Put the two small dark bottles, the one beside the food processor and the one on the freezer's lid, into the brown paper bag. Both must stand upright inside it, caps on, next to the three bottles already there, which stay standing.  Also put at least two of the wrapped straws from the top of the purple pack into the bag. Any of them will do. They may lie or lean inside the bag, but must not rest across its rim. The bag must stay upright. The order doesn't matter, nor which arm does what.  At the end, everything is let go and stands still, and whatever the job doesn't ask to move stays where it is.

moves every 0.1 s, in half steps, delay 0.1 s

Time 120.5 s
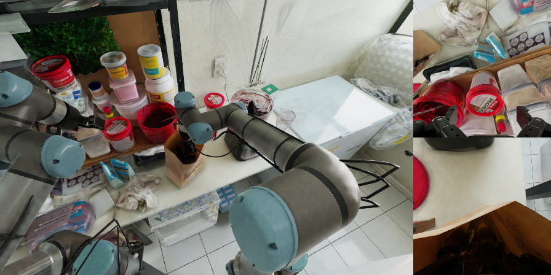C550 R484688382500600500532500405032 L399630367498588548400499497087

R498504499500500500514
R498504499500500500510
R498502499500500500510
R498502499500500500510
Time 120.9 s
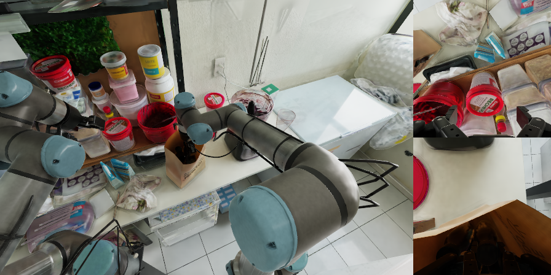C550 R484689382500600500532500405032 L399630367498588548400499497087

R500500500500500500510
hold
hold
hold
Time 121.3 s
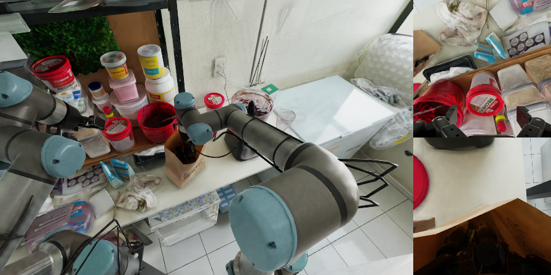C550 R484689382501600500532500405041 L399630367498588548400499497087

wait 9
R494478498
R483426495
R470356483
R462294468
R464266452
R472290448
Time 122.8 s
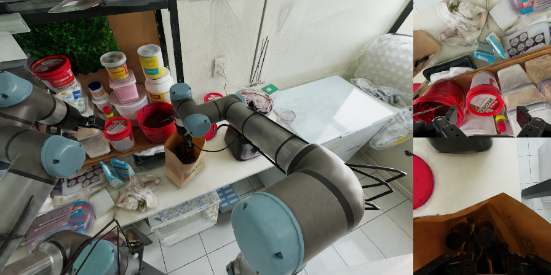C550 R481671380501600500532499405041 L399630367498588548400499497087

R484346457
R490404470
R494448484
R497474491
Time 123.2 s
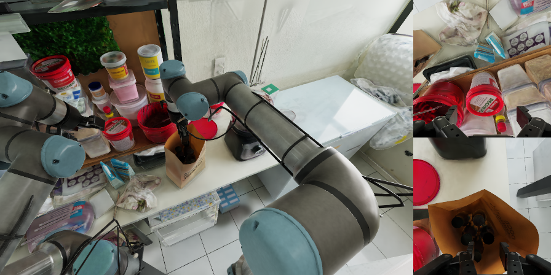C550 R479654375501600500532499405041 L399630367498588548400499497087

R499486496
R499492498
R500494500
hold
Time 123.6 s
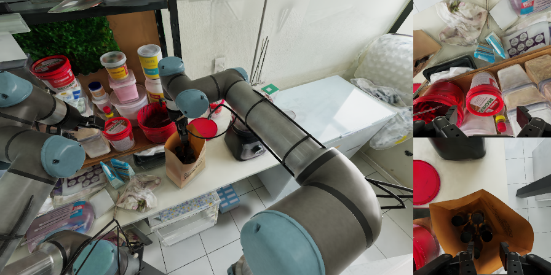C550 R478652375501600500532500405041 L399630367498588548400499497087

hold
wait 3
R522496504
R578482513
R658462516
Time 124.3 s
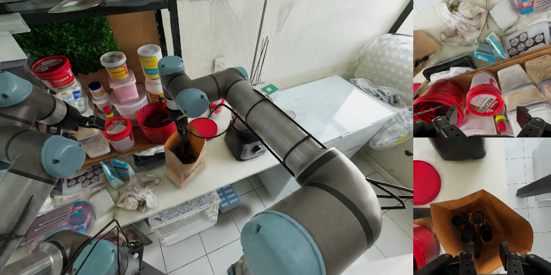C550 R480651375500600500532500405041 L399630367498588548400499497087

R738446509
R708454504
R744450481
R756454454
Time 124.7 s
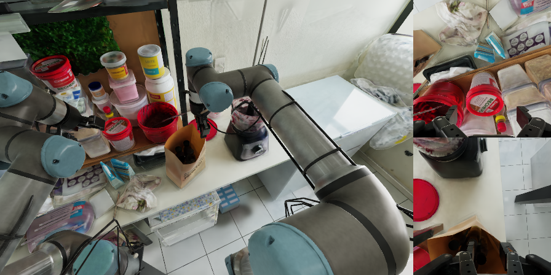C550 R504645377500600500532500405041 L399630367498588548400499497087

R706466455
R705470436
R679478426
R645486433
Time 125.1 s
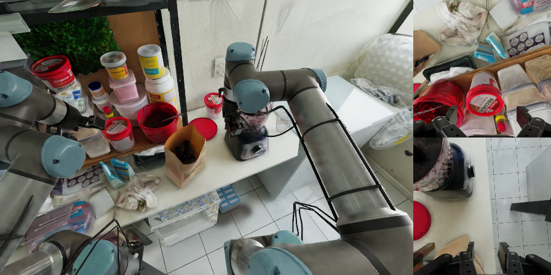C550 R531641371500600500532500405041 L399630367498588548400499497087

R602492447
R560496466
R531500480
R514500489
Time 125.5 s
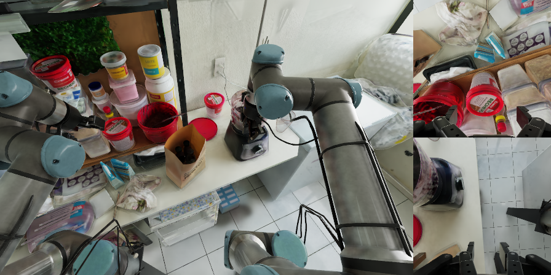C550 R543639365500600500532500405041 L399630367498588548400499497087

R506502495
R503502497
hold
hold
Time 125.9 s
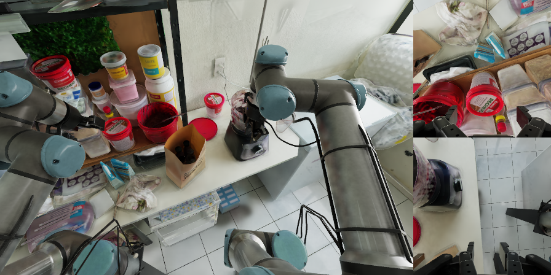C550 R544640365500600500532500405041 L399630367498588548400499497087

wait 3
L498504499
L490516499497504503500
L478532497494508507500
L464556495490512512500
L448580493485518516500
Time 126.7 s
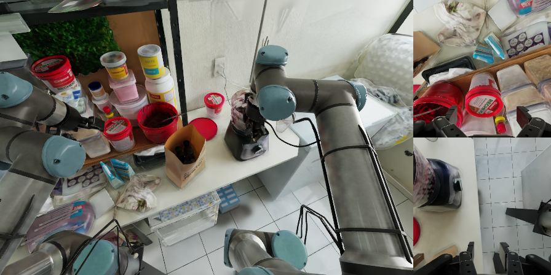C550 R544640365500600500532500405041 L397632366497588547400498499087

L433602486479522521500
L419622478475526522500
L408638466472532523500
L399652455468536522500
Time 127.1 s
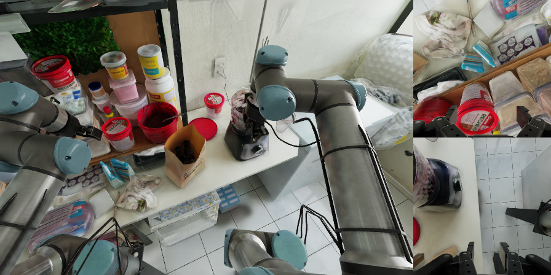C550 R544640365500600500532500405041 L389644365494592539401489509087

L393664441465540521500
L391670425463542518500
L392674409462544514500
L398674396462544509500
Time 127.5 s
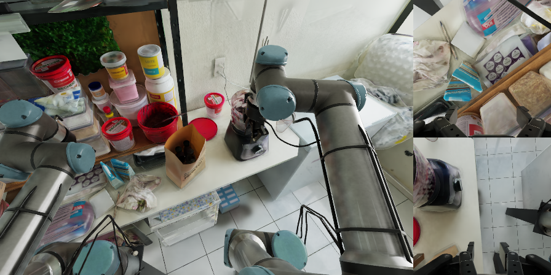C550 R544640365500600500532500405041 L376664357491596527405483527087

L405672386463544504500
L416666377465544500500
L427656374468542497500
L440644373471540493500
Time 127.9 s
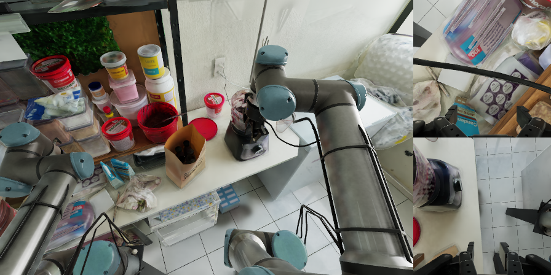C550 R544640365500600500532500405041 L364684344493599513412487546087

L451630377475538493500
L464614385480534490500
L474598398482528490500
L484578416486524492500
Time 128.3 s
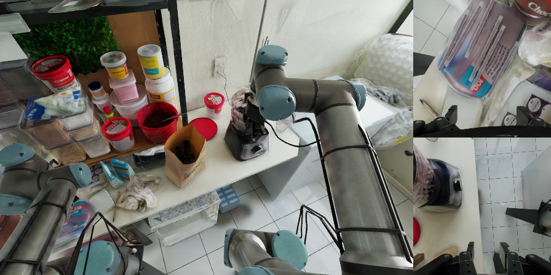C550 R544640365500600500532500405041 L359699330497600504420495560087

L489556438490516493500
L495536461495510496500
L496520478497506497500
L499512489
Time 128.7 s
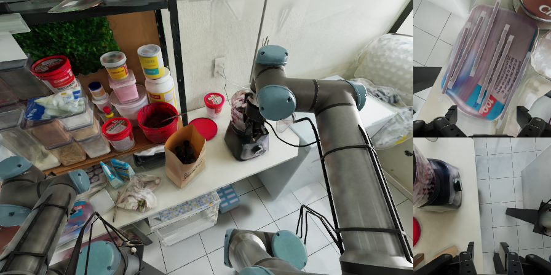C550 R544640365500600500532500405041 L358706323500600500424500565087

L500506494
L501504496
hold
hold
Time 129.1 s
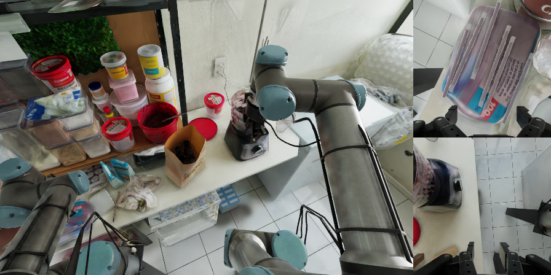C550 R544640365500600500532500405041 L358706322500600500425500566087

hold
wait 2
L499504502500508500460
L500508500500516500460
L500514500500526500460
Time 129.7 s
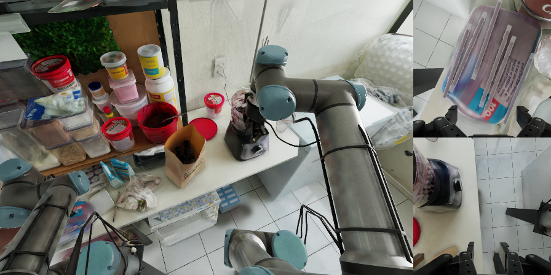C550 R544640365500600500532500405041 L358707322500600500426500567087

L500520500500532500490
L500522500500536500460
L500524500500538500464
L500524500500540500478
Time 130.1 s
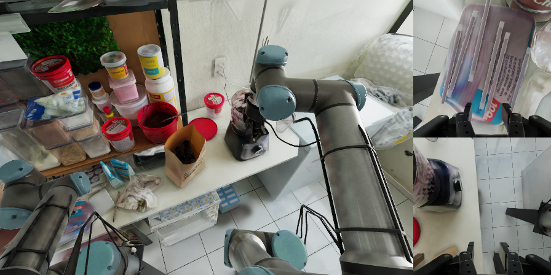C550 R544640365500600500532500405041 L358709322500600500435500576047

L500524500500540500480
L500530500500532500485
L500536500500526500500
L500540500500518500500
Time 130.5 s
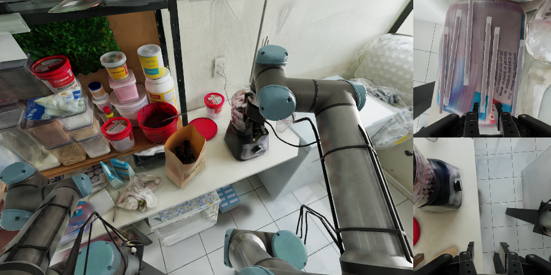C550 R544640365500600500532500405041 L358712322500600500448500585026

L500532500500512500473
L500522500500506500473
L500512500500504500473
L500506500
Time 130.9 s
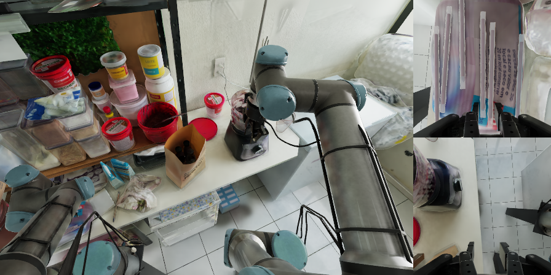C550 R544640365500600500532500405041 L358716322500600500452500588016

L500502500500500500483
L500502500500500500486
L500500500500500500486
L500500500500500500486
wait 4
L500488500
L500476500
L500464500
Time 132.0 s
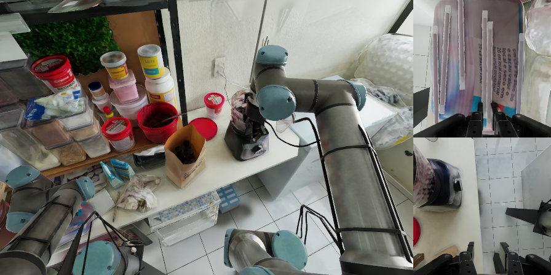C550 R544640365500600500532500405041 L358716322500600499452501588014

L499454502
L499454502
L499452502
L499452502
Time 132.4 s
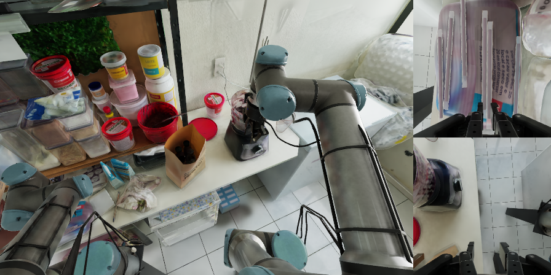C550 R544640365500600500532500405041 L358711322500600499452501588014

L499450502
L499450502
L499454502
L499466502
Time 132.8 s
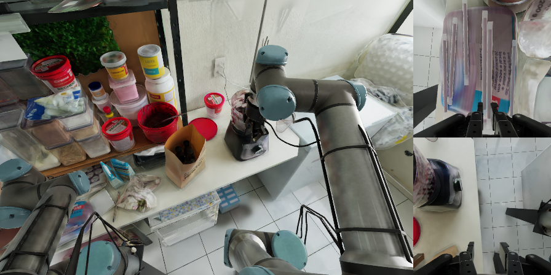C550 R544640365500600500532500405041 L358705322500600499452501588014

L499478502
L499486502
L500492500
L500496500
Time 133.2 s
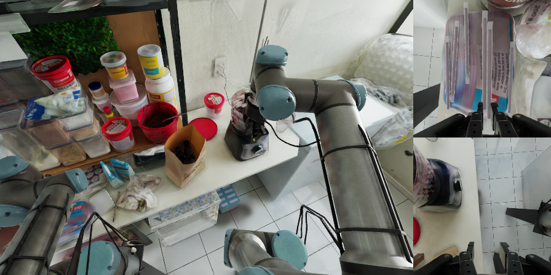C550 R544640365500600500532500405041 L358703322500600499452501588014

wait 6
L510490516502502499490
L543466551506506495490
L596428598512512489490
L661386638518520480490
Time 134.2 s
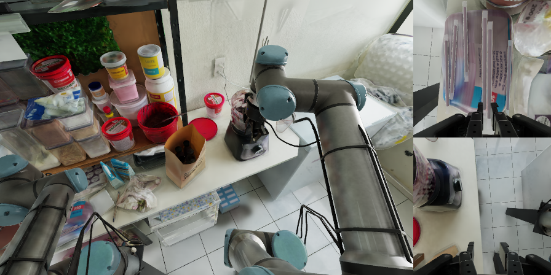C550 R544640365500600500532500405041 L360700325501600501453500588014

L644398619516516482490
L695368621516522474490
L738344605516526467490
L700370577511522472490
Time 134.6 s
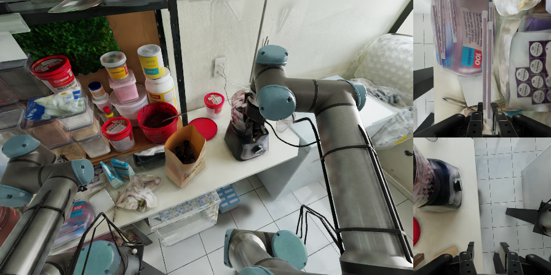C550 R544640365500600500532500405041 L381686341511599508460497592014

L732350555509526469490
L670390530505520476490
L687378510504522474490
L680380492499522475490
